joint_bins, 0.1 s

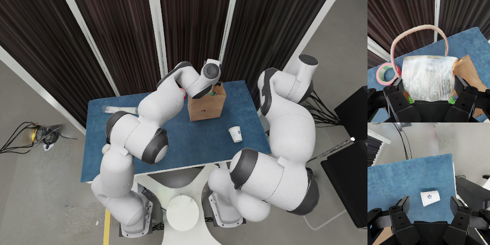R joints -22 -21 -13 -133 -5 113 19, 357 -505 348, 0 0 -100, -99 10 0, 65. L joints -46 22 6 -100 22 149 -82, 598 -219 293, 51 -12 -85, -33 -94 -7, 75. Camera -133 -22 1202, 47 -3 -88, -9 -100 -2

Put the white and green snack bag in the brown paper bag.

128 128 128 128 128 128 128 196 127 128 129 127 129 129 127 226
